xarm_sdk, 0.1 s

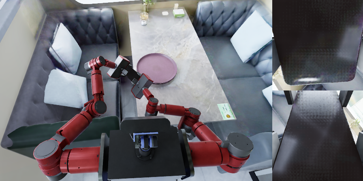R 544 15 486, 88 33 -33, 47 -60 65, 74. L 616 80 494, 39 -48 -78, -47 62 -62, 76. Camera -151 31 1366, 56 -1 -83, -5 -100 -2
right.set_servo_cartesian([544.0, 15.2, 485.6, 117.2, -42.9, 91.0])
right.set_gripper_position(810)
left.set_servo_cartesian([616.3, 79.6, 494.2, -141.4, 1.1, -142.2])
left.set_gripper_position(826)

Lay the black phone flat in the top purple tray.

right.set_servo_cartesian([543.8, 15.4, 485.6, 117.2, -42.9, 91.0])
right.set_gripper_position(361)
left.set_servo_cartesian([616.4, 79.7, 494.3, -141.4, 1.1, -142.2])
left.set_gripper_position(427)
